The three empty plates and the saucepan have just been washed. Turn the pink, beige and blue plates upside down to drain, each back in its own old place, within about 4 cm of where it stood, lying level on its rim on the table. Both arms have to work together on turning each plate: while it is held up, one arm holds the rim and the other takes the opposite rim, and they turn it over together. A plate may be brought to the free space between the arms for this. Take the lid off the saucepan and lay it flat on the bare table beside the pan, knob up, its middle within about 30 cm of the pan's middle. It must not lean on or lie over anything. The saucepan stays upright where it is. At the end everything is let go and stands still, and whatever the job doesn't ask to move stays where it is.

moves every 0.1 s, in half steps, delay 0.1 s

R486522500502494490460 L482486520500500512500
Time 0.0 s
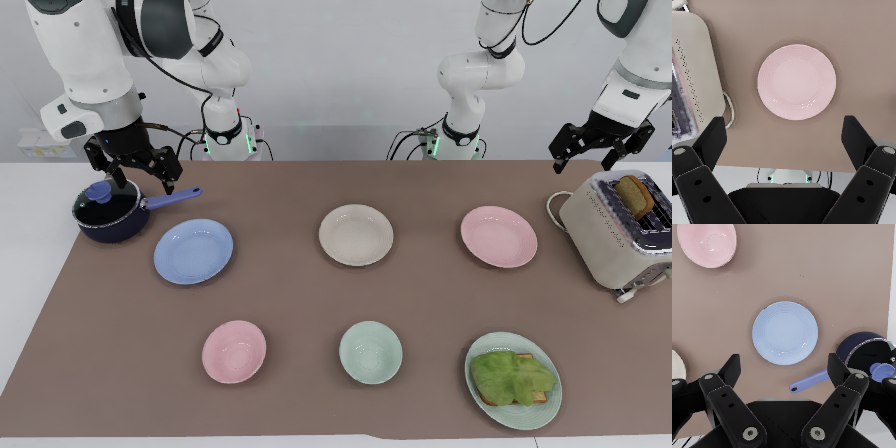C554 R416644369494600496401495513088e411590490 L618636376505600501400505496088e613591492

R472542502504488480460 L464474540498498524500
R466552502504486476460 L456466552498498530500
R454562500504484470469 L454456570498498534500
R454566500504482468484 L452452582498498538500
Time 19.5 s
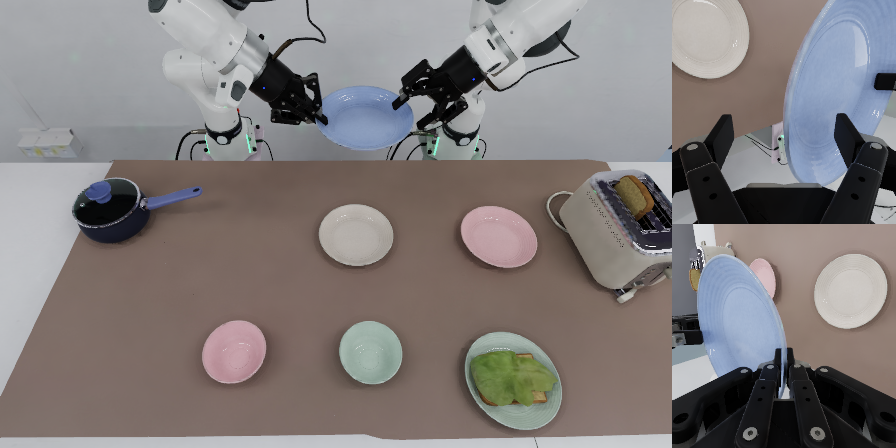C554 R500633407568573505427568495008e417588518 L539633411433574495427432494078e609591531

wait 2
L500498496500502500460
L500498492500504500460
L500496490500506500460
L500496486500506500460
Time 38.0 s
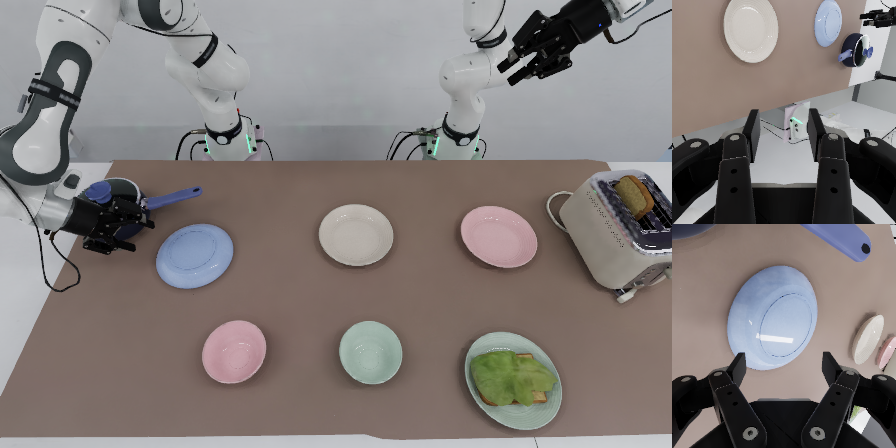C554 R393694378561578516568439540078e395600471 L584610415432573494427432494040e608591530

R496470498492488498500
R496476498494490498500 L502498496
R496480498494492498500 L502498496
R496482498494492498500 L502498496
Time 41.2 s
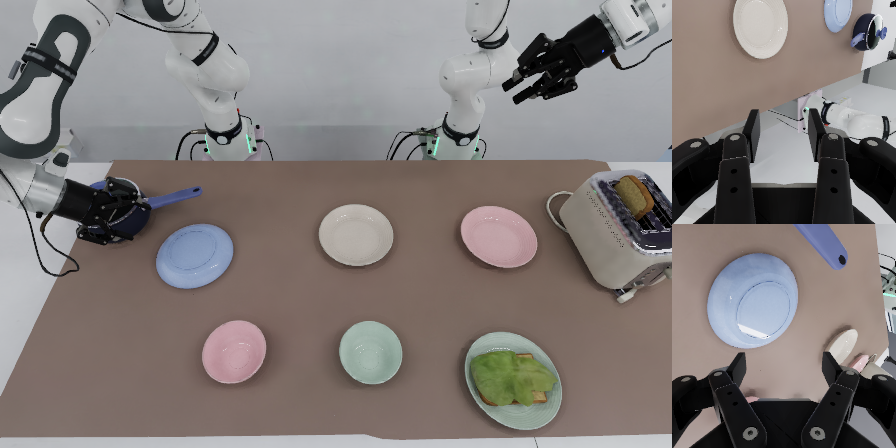C554 R399678378561578517553445564078e397597476 L590621410432573505427432506040e611589519

R572418550474476496500 L526568444502538502500
R572424552474476496500 L526566446502538502500
R572426552474476494500 L526566448500538502500
R572428550474478494500 L526566446500538502500
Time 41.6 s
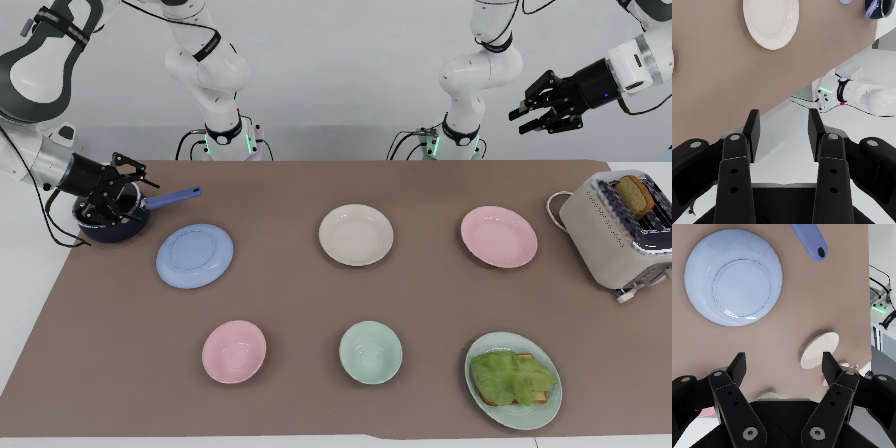C554 R408665382559579516542453577078e401593484 L595633403433572519430431518040e615589504

R574426550474478494500 L526568446500540502500
R576426548474478492500 L526568446500540500500
R578426548474478492500 L526568444500540500500
R578424548474478490500 L526568444500538500500
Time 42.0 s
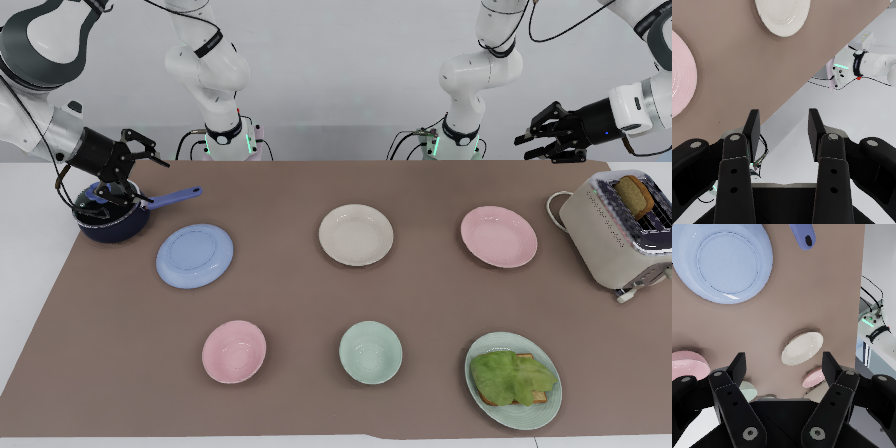C554 R416654386558580515530462587078e404590491 L601644396438572531435430531040e619593489

R576426546474478490500 L526568442500538502500
R576426546474478488500 L526568442500538502500
R576426546474476488500 L526570442500540502500
R574424546474476488500 L526570442500540500500
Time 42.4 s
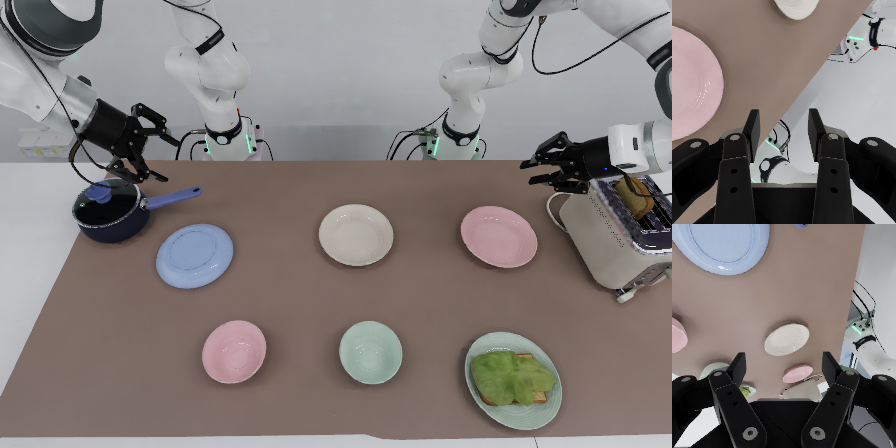C554 R426643391558581514516472595078e407589498 L607655390444571542442429541040e622599474

R574424544472476490500 L524572440500540500500
R572424542472476490500 L524572438500540502500
R570424540474478490500 L522570438500540502500
R564428536474476488500 L522574438500540502500
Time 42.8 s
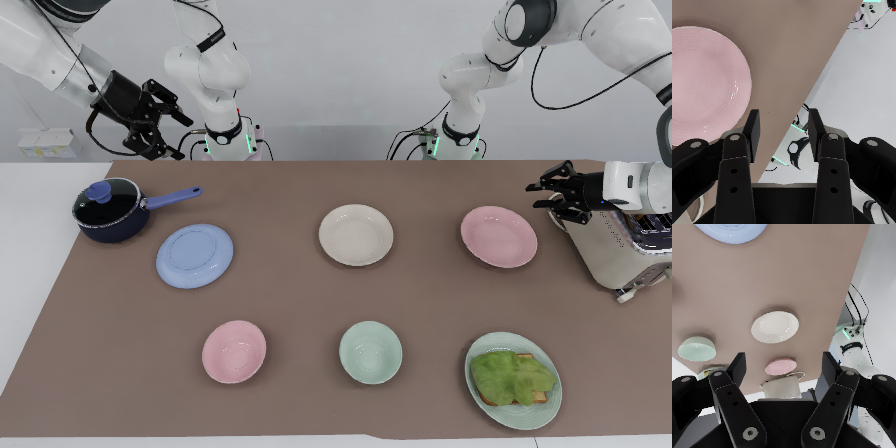C554 R435633395557581512502484599078e409588504 L612666384452570553452429551040e625610460

R560430534474476488500 L522578440498540502500
R556434530474476488500 L518576442498538502500
R552438528474476488500 L514580446498540502500
R552440528474474488500 L512584452498540502500
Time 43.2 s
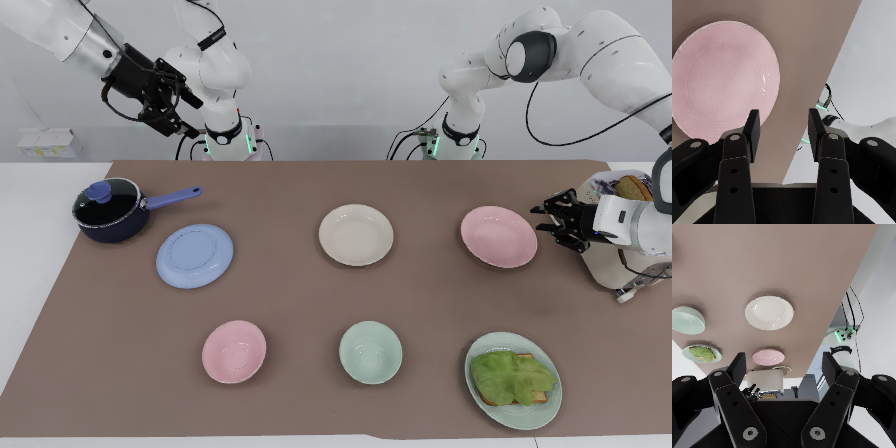C554 R442624398558581510488496599078e411588508 L618678378462569562462428558040e626624447

R548444526474474488500 L510586456496540502500
R544448526474474488500 L504590464496538502500
R540454524474476488500 L500592470496538502500
R536458524476478490500 L496584478496536502500e474582464
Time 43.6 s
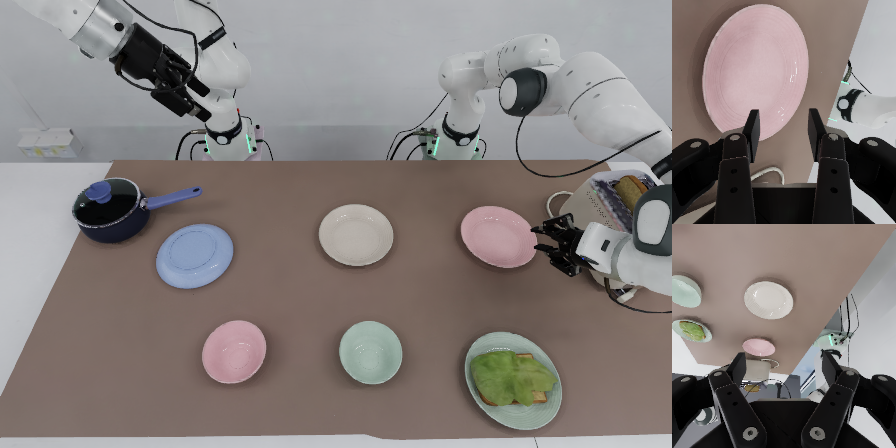C554 R447618400559581509474508596078e411587510 L621692374474568568474427563040e625638438

R530466520482484490500 L492560482496528502500
R526472518484486490500 L488548488496518502500e484520490
R522476516486488490500 L488540492496510502500
R520478516488488490500 L490538492494506502500
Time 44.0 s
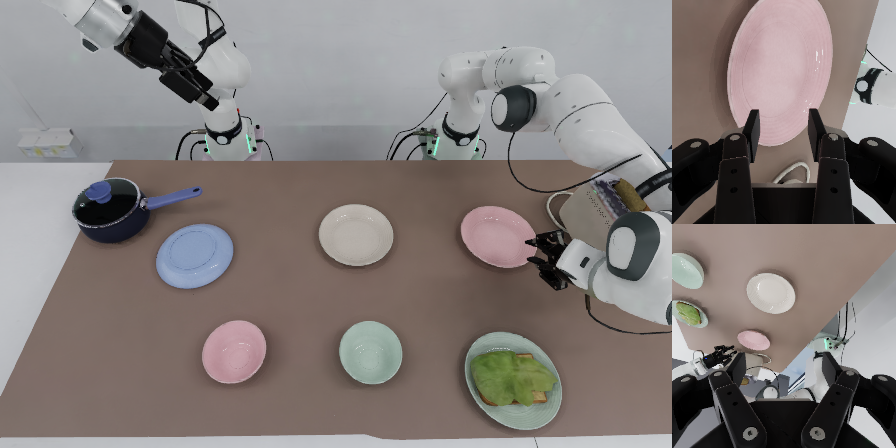C554 R450615401559581508465516592078e411587511 L622701373481568571481426565040e623645435

R518480516488490490500 L488538496494504502500
R518480516490492490500 L486536500496504502500
R516480516490494490500 L486528504
R516480516492496490500 L486520506
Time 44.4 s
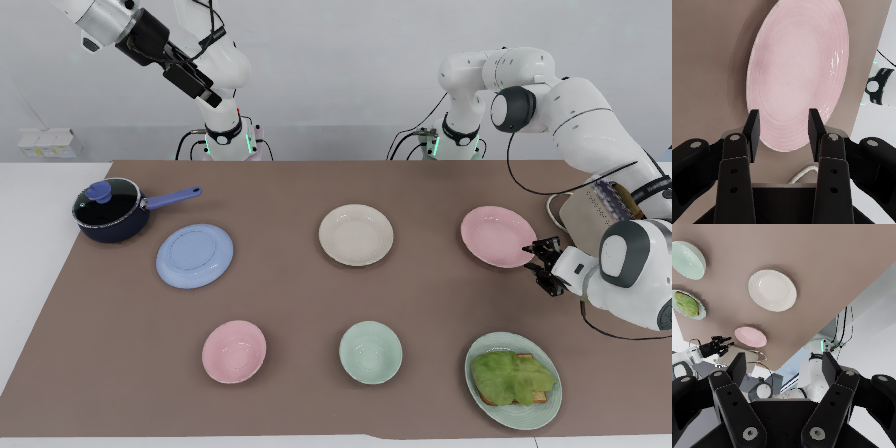C554 R450614402559580508460520590078e411587511 L622706372481568571481427566040e623645435

R516480516492496490500 L488516506
R516482516492496492500 L488514506
R516482516492496492500 L488512506
R514484514494498492500 L488506506
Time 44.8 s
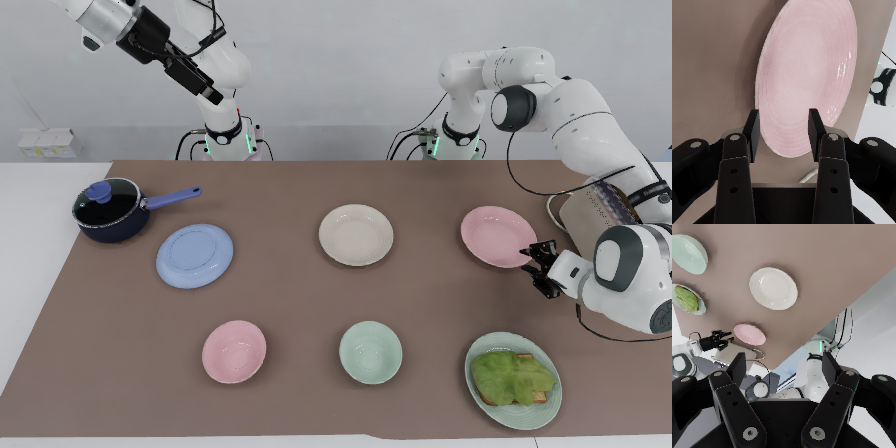C554 R451613402559580508458522588078e411587511 L621709373481568571481427566040e623644436

R512484514496500492500 L488502504
R512486514496502492500 L488498504
R510486514496502492500 L488498502
R508488512496502492500 L488498502
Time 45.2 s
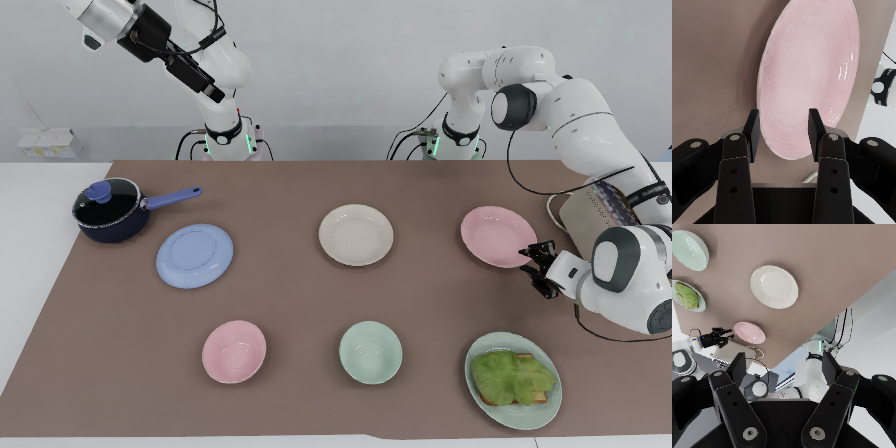C554 R452612403560579507457524587078e411587512 L621710373481568571481427566040e623643436

R504496510498502494500 L488498502
R502502508 L488498506
R500508504 L490500508
R502508498 L492504510
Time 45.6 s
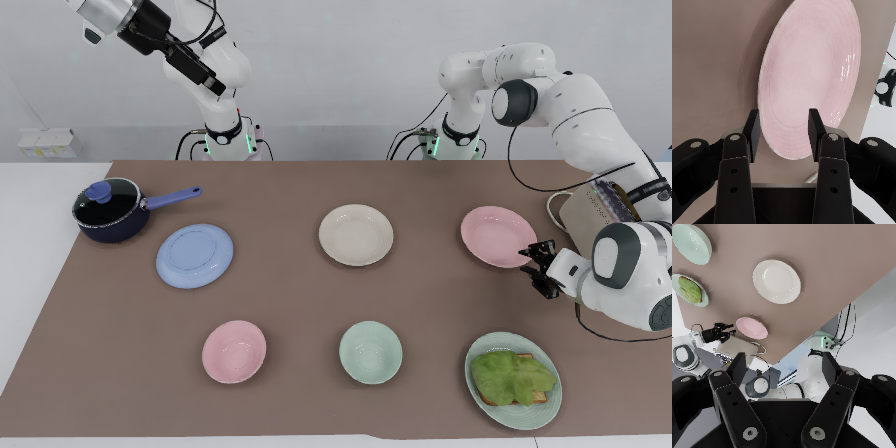C554 R452611404562578507458525587078e411587514 L620709372481570569483429568040e623641437

R502506496 L496508508
L498510504
L500506500
L502502498
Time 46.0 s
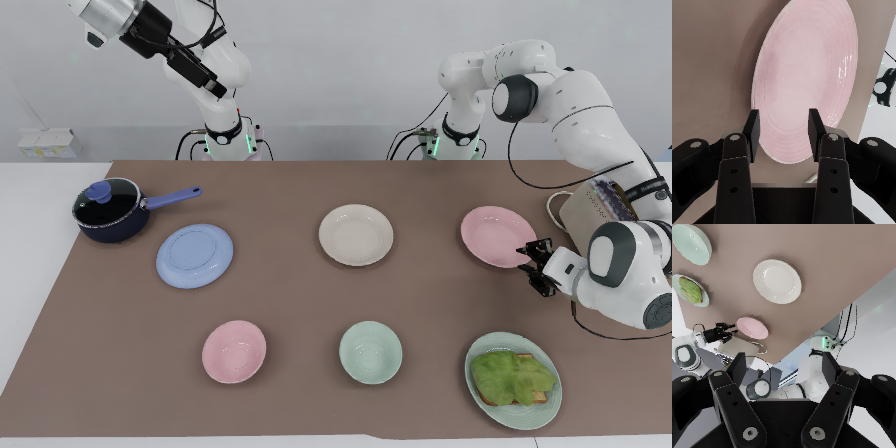C554 R453612404562578506459526587078e411588514 L620710374481569570483428567040e622639437

L502500496
L502500496
L502500496
L502500496
L502500496
L502500496
L500500496
L500500496
L500500496
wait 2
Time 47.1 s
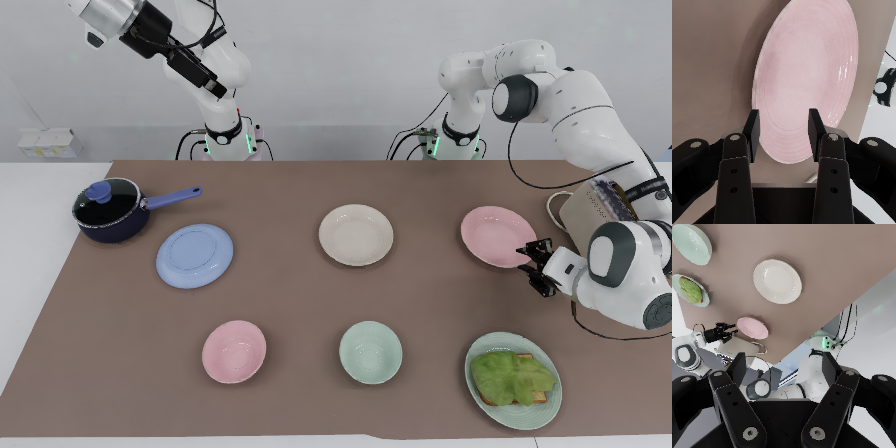C554 R453612404562578506459526587078e411588514 L620709373482569570483428567040e622639437

hold
hold
hold
hold
hold
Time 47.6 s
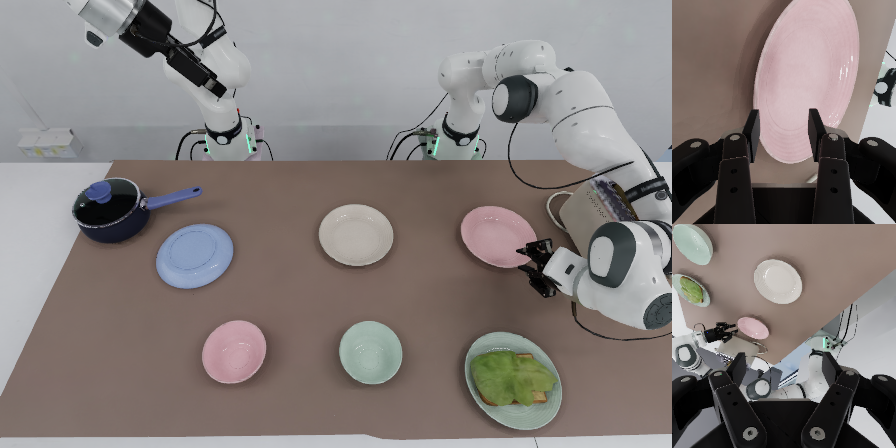C554 R453611404562578506459526587078e411588514 L620710373482569570483428567040e622640437

hold
hold
hold
hold
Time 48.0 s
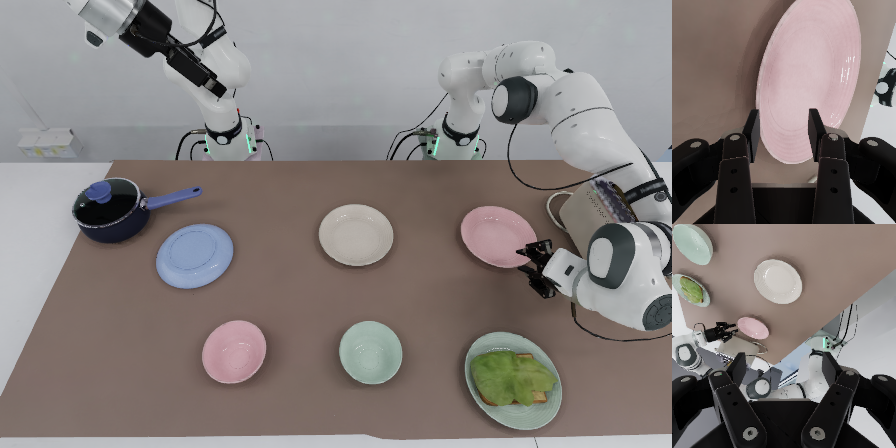C554 R453611404562578506459526587078e411588514 L620710373482569570483428567040e622640437

hold
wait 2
L502514502
L502530502
L502544504
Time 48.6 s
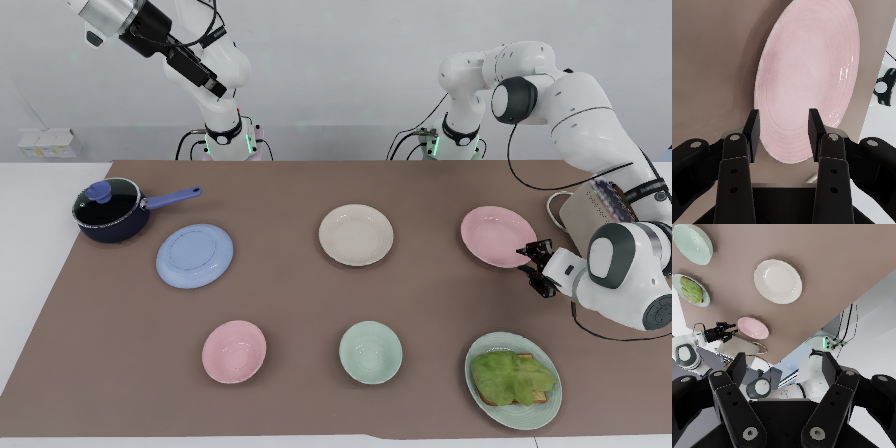C554 R453611404562578506459526587078e411588514 L620710373482569570483428567040e622641437

L500554504
L500544504
L496532516
L496520524
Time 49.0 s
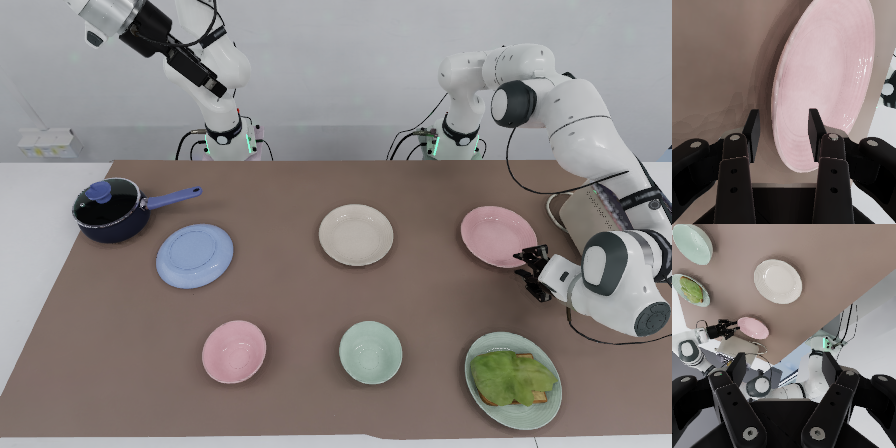C554 R453611404562578506459526587078e411588514 L620716373481568570482427566040e622642436

L494512528
L494502534
L494498536
L494498538
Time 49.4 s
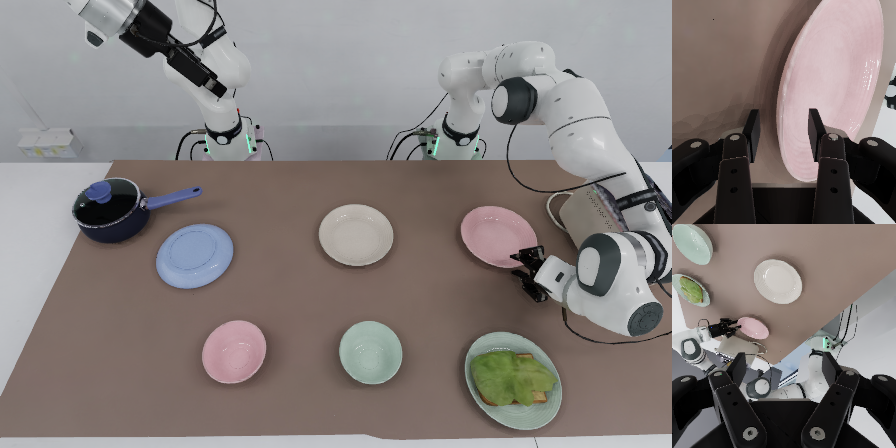C554 R453611404562578506459526587078e411588514 L619718375481569570482427566040e622639437

L492498538
L492498538
L494498532
L496498526
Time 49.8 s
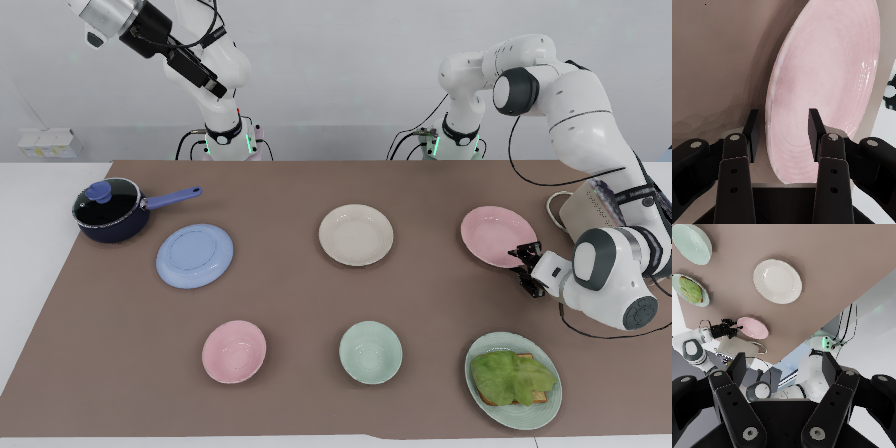C554 R453612404562578506459526587078e411587514 L619718378482568571482427566040e622635439

L496498520
L496498516
L496498518
L496500520
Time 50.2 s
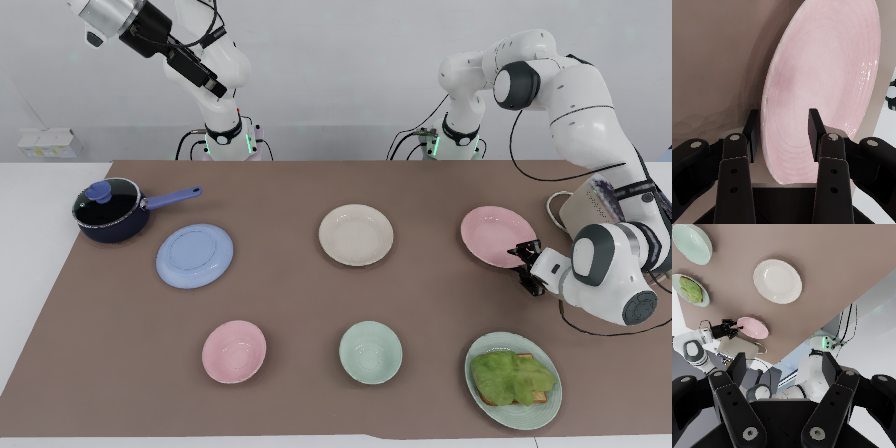C554 R453611404562578506459526587078e411587514 L619717378482571568483429568040e622632441

L498506520
L498512516
L498512510
L500508504
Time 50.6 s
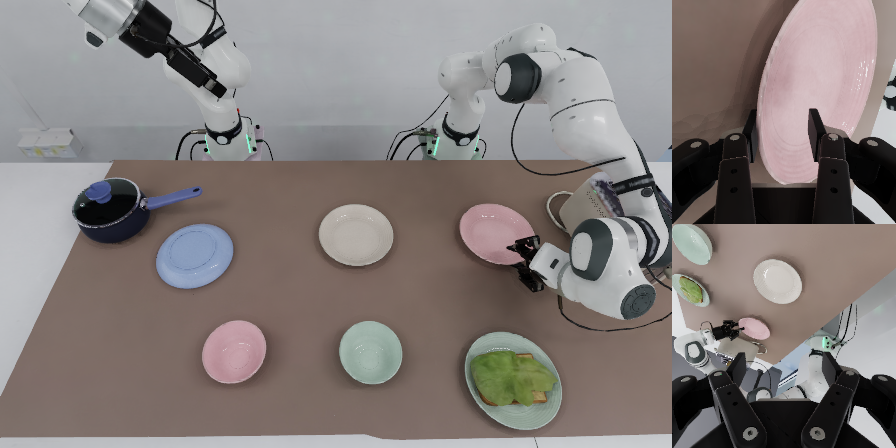C554 R453611404562578506459526587078e411587514 L618718381482569570483428567040e622629442

hold
L500500494
L500500494
L500500494
L500500494
L500500494
L500500494
L500500494
L500500494
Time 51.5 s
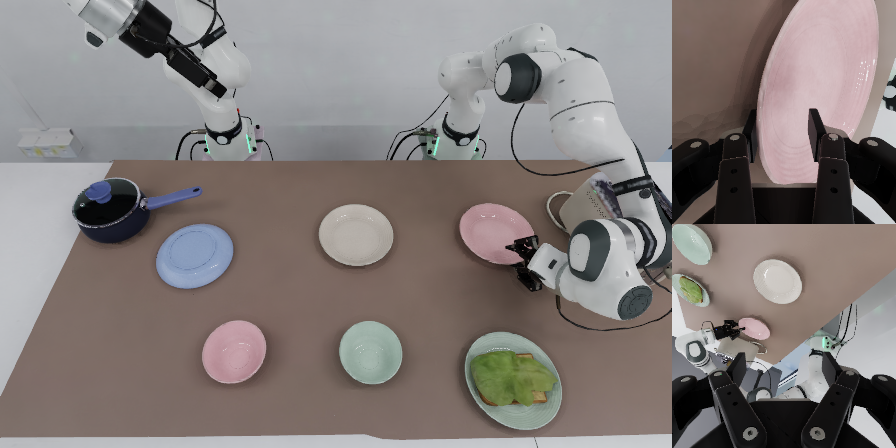C554 R453611404562578506459526587078e411587514 L618718381482569570483428567040e622629442

L500500496
hold
hold
hold
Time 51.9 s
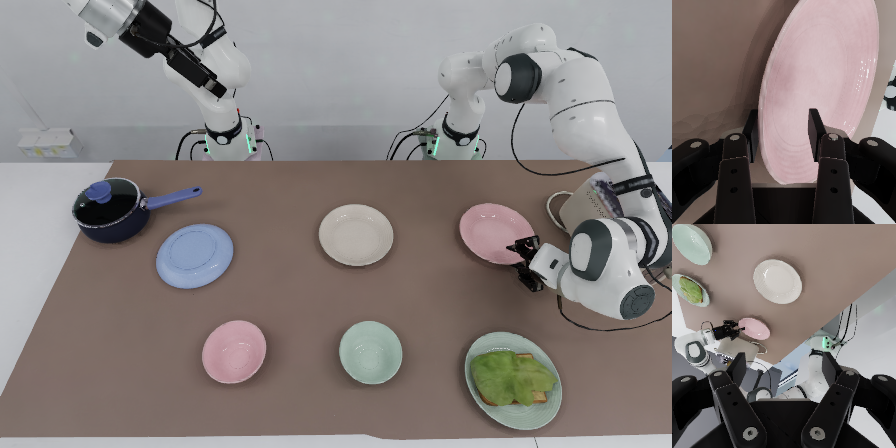C554 R453611404562578506459526587078e411587514 L619718380482570569483428568040e622630442

hold
hold
hold
L498498502
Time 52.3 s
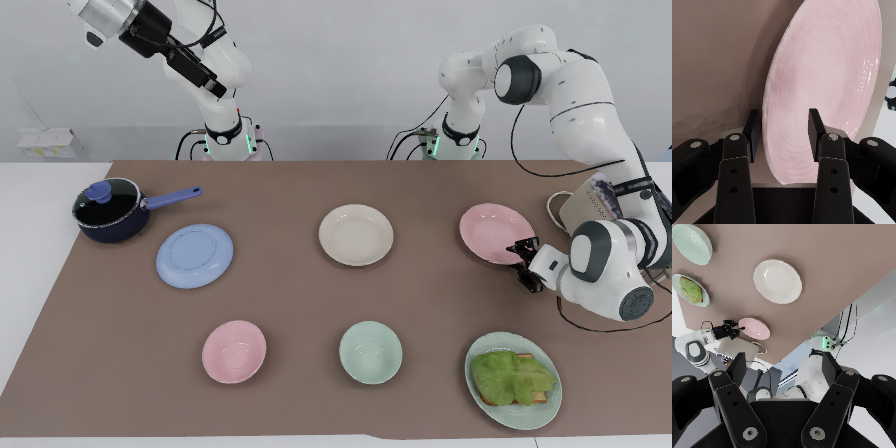C554 R453611404562578506459526587078e411587514 L619718380482569570483428567040e622630442

L498496502
hold
hold
hold
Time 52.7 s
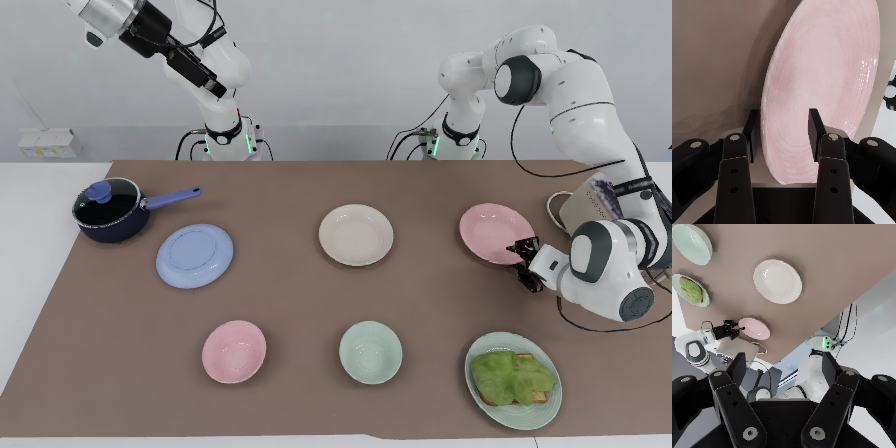C554 R453611404562578506459526587078e411587514 L619718380482569570483428567040e622630442

hold
L498500500500500500460
L498500500500500500460
L498500500500500500461
L498500500500500500477
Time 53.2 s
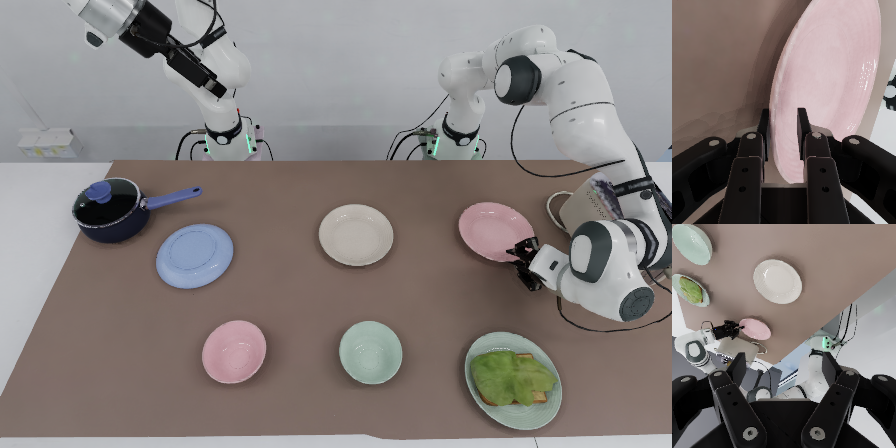C554 R453611404562578506459526587078e411587514 L619718380482569570483428567008e622630442

L498500500500500500492
L498500500500500500493
L500500500500500500493
L500500500500500500493
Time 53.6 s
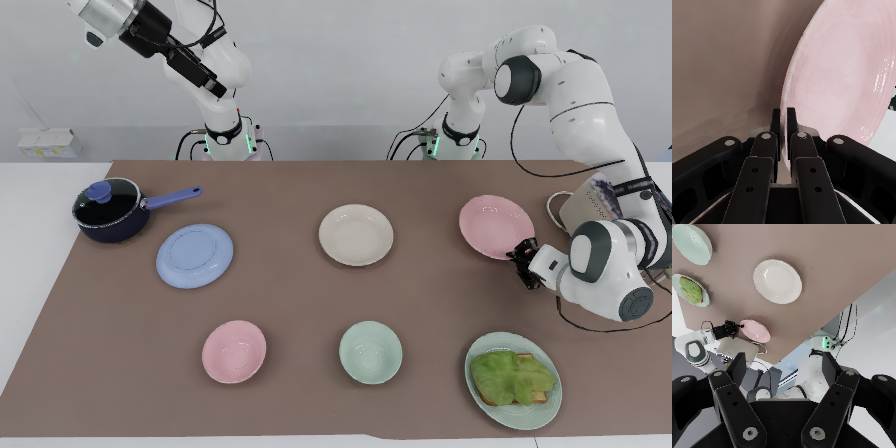C554 R453611404562578506459526587078e411587514 L618718380482569570483428567007e622630442

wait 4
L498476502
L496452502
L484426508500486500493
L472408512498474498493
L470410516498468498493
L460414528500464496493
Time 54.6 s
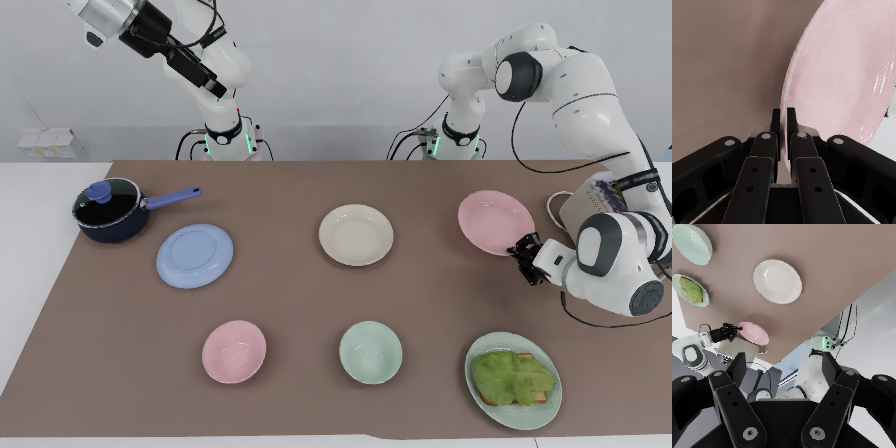C554 R453611404562578506459526587078e411587514 L615708379476569568479428566007e622627444

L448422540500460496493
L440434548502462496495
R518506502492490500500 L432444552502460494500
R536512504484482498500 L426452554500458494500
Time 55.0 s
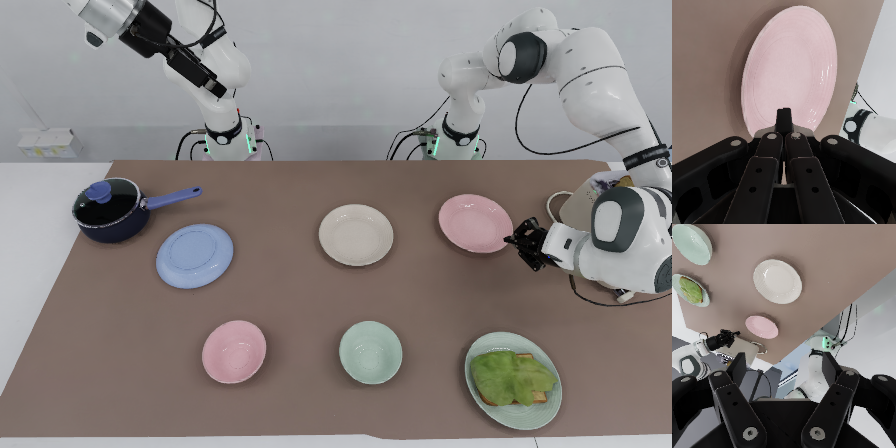C554 R453611404562578507458526587078e411587514 L607697382465569563468428561001e622618450

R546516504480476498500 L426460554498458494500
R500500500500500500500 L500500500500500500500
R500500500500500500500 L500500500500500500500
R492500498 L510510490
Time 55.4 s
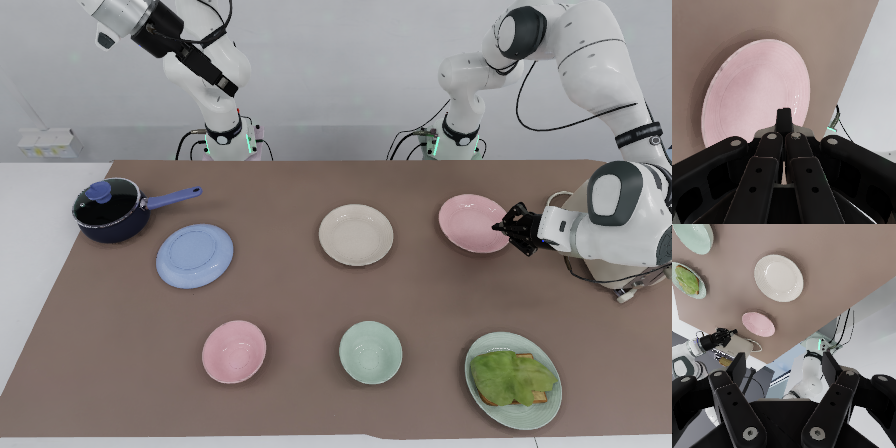C554 R456612404561579507454528584078e412588514 L601691385458569559462428558001e621612456

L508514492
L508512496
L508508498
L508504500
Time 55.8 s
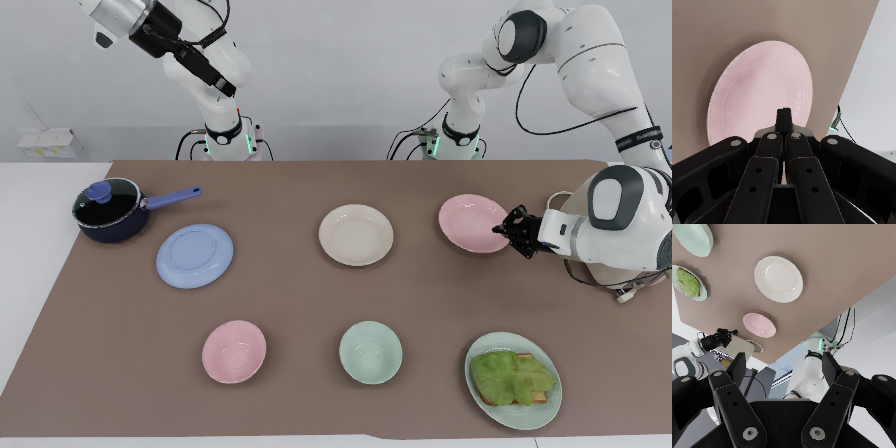C554 R456612404561579507454528584078e412588514 L601693384458569559463427558001e621613455

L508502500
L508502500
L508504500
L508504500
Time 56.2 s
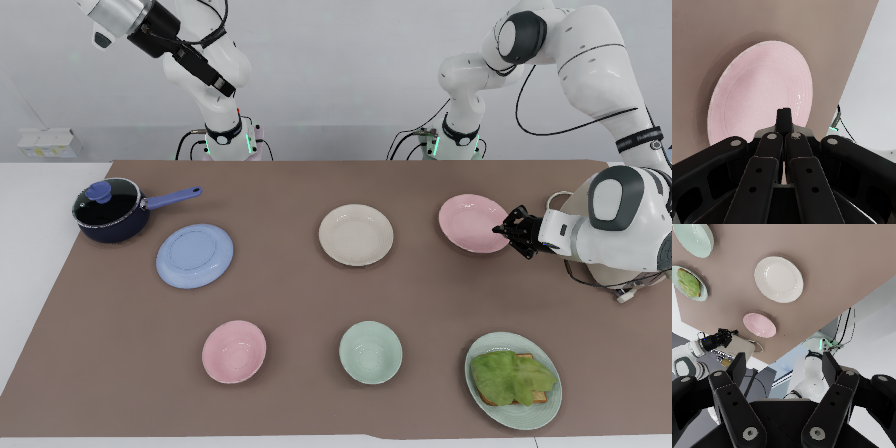C554 R456612404562579507454529584078e412588514 L601693384458569559463427558001e621613455

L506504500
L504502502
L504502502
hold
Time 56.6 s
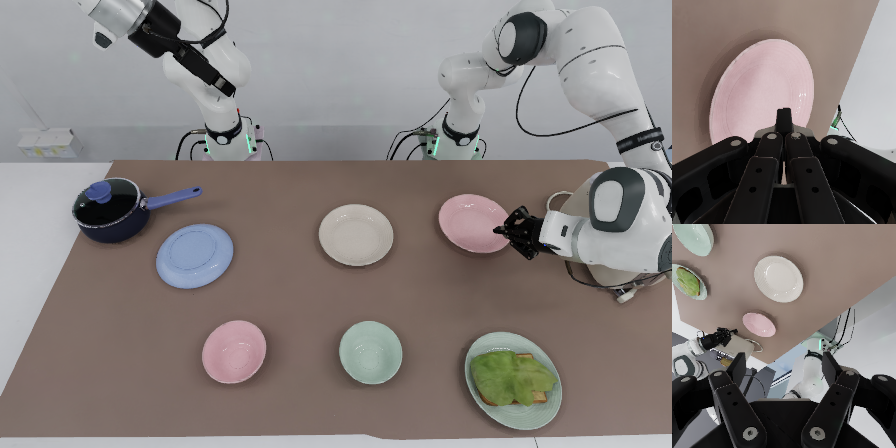C554 R456612404561579507453529584078e411588514 L602693384458569560463427558001e621613454

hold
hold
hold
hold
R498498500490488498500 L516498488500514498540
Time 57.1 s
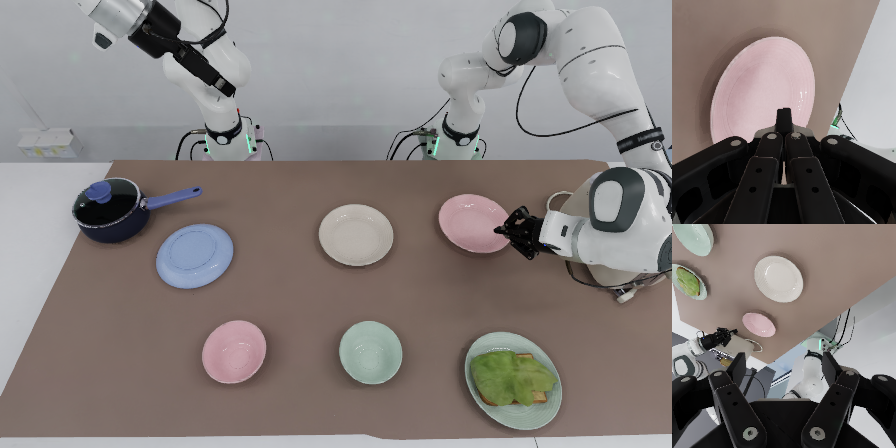C554 R456612404562579507453529584078e411587514 L602693384459569560463427558001e621614454

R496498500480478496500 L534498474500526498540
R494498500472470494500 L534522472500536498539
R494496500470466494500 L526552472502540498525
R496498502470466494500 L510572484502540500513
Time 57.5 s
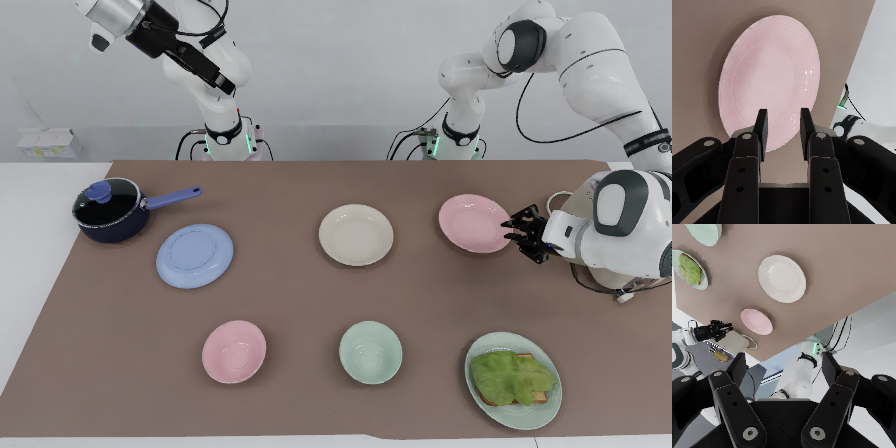C554 R455611404562578507443539572078e411587514 L609694382470570565471428563040e621618450

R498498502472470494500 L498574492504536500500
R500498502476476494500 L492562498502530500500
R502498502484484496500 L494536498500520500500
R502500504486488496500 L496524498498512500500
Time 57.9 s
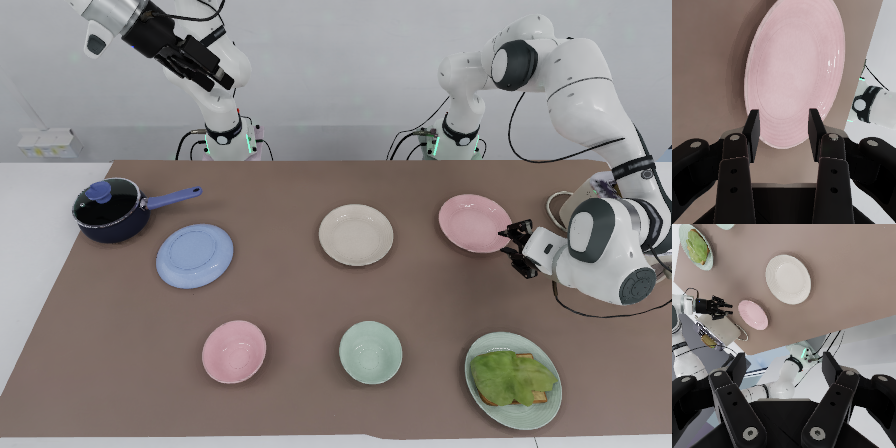C554 R454611404563578506434548558078e411587514 L609705383482568571481427565040e619624445

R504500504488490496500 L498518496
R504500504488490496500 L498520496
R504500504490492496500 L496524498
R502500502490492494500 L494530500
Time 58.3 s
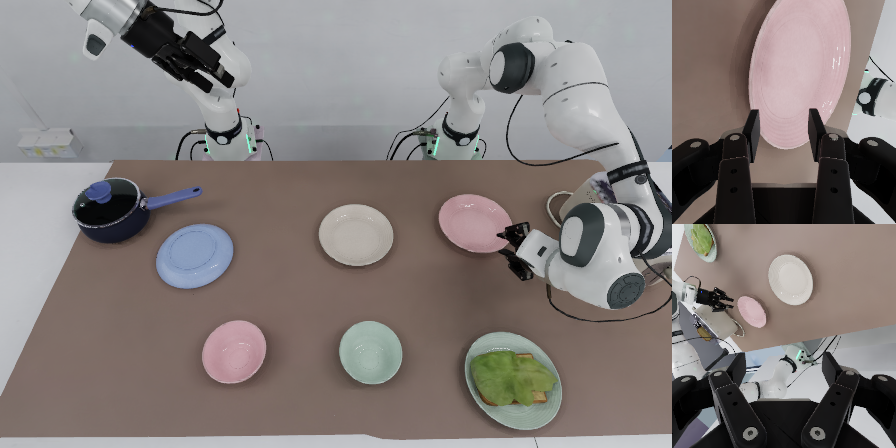C554 R454611404563578507431551551078e410587514 L609706382483568571483427566040e618625444

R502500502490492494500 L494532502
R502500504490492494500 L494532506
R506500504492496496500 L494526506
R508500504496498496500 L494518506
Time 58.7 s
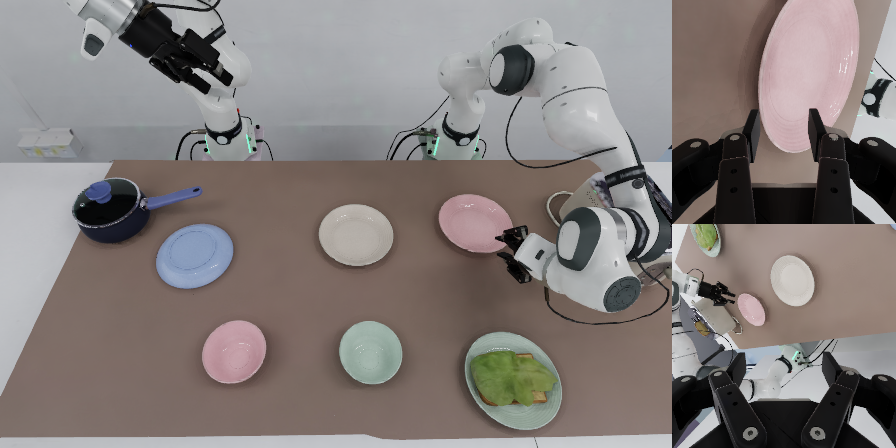C554 R453611403563577506429554545078e410587514 L609709382483568571483427566040e618626444

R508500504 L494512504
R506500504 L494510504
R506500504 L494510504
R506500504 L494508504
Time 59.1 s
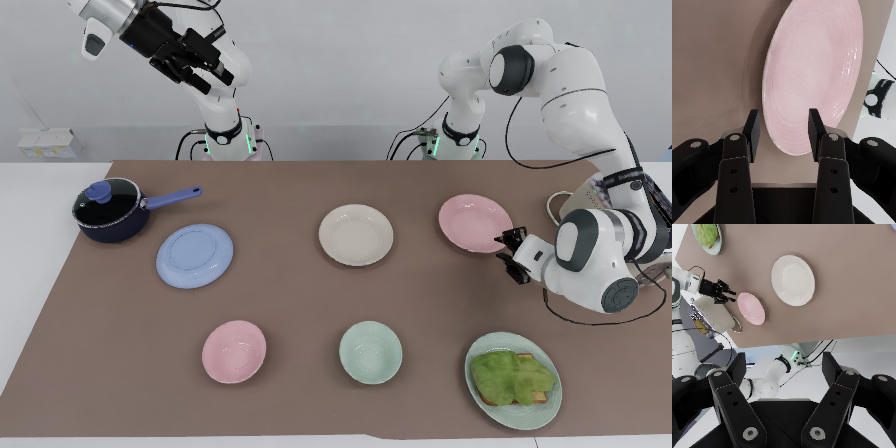C554 R453611404563577506429554545078e410587514 L609711382483569571483427566040e618626444

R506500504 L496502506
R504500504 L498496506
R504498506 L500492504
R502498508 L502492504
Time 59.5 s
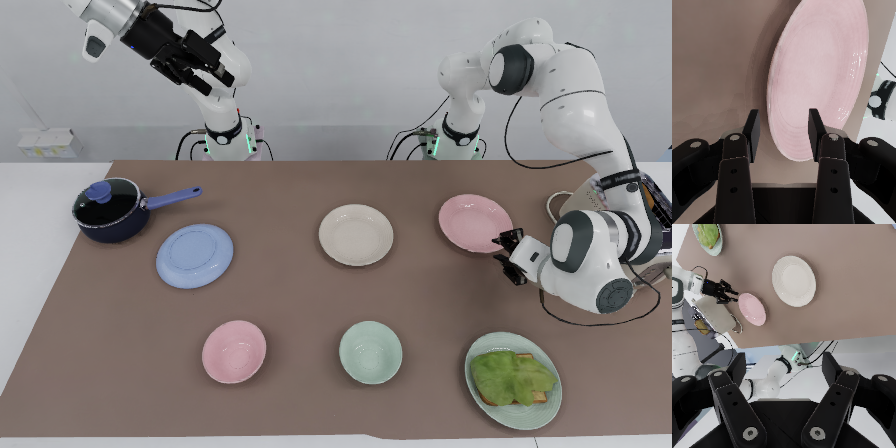C554 R454611403564577506429555545078e410587514 L608712383483569571483427567040e618626444

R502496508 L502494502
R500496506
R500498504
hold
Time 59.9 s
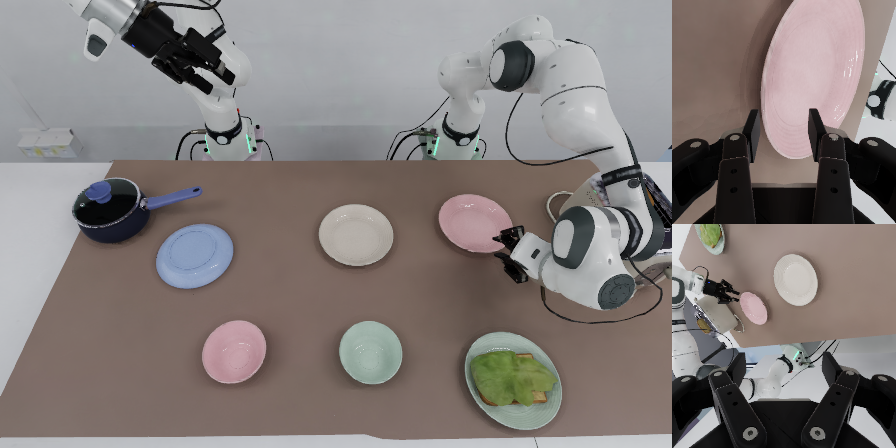C554 R454611404564576505430556545078e410588515 L608711383484569570483428567040e618625445

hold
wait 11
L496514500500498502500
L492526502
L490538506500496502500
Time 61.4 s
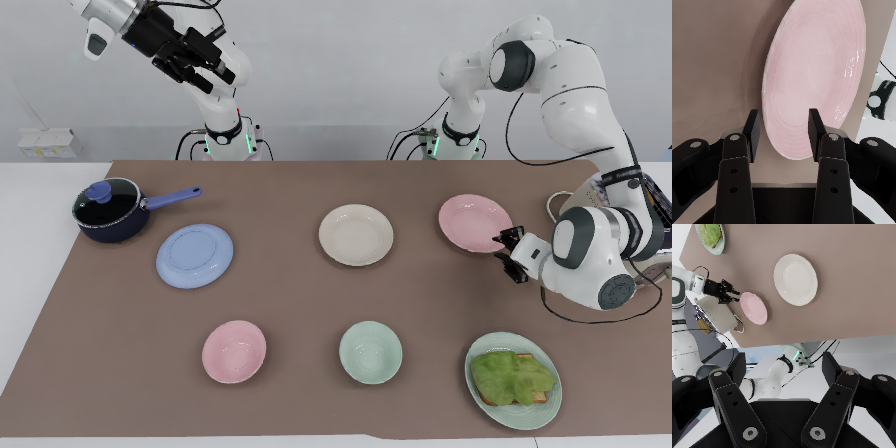C554 R454611404564576505430556545078e410588516 L608712383483570570483428567040e618625445

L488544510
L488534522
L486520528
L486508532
